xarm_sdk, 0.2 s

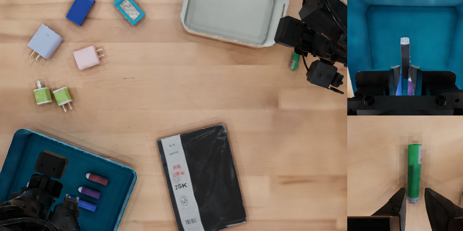R 108 -274 23, 5 22 -97, 28 93 23, 20. L -180 234 61, 0 -2 -100, 94 -35 0, 14. Camera 4 -3 858, -4 -1 -100, -1 -100 1
right.set_servo_cartesian([107.6, -274.0, 22.8, 167.0, -0.6, 163.4])
right.set_gripper_position(212)
left.set_servo_cartesian([-180.3, 234.0, 60.9, 179.7, 1.3, 69.3])
left.set_gripper_position(154)

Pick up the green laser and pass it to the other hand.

right.set_servo_cartesian([107.7, -272.6, 13.1, 167.2, -0.4, 163.0])
right.set_gripper_position(0)
left.set_servo_cartesian([-179.6, 234.1, 33.6, 179.8, 1.3, 69.3])
left.set_gripper_position(0)
